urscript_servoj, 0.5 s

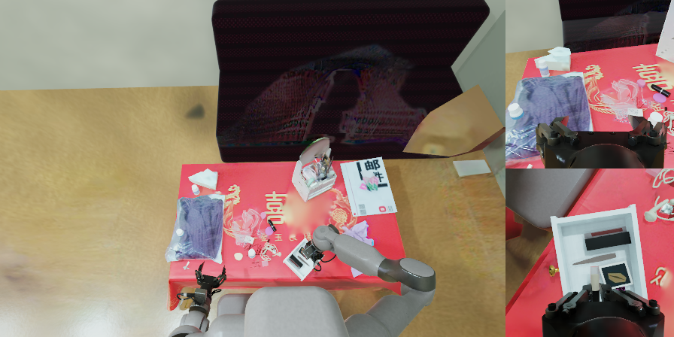R joints -12 39 -62 89 -22 -7 -56, 366 -238 55, -2 4 -100, 80 60 0, 11. L joints 113 -71 -27 -124 -12 14 -4, 306 212 199, 82 -12 -56, -16 -99 -2, 88. Camera 62 21 1518, 48 1 -88, -1 -100 -2
servoj([-0.2077, 0.6877, -1.0758, 1.5454, -0.3813, -0.1239, -0.9780]) # right
rq_move(223) # right
servoj([1.9643, -1.2365, -0.4758, -2.1638, -0.2058, 0.2399, -0.0710]) # left
rq_move(0) # left

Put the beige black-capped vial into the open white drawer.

servoj([-0.2317, 0.7179, -1.0844, 1.4911, -0.3916, -0.1107, -0.9411]) # right
rq_move(255) # right
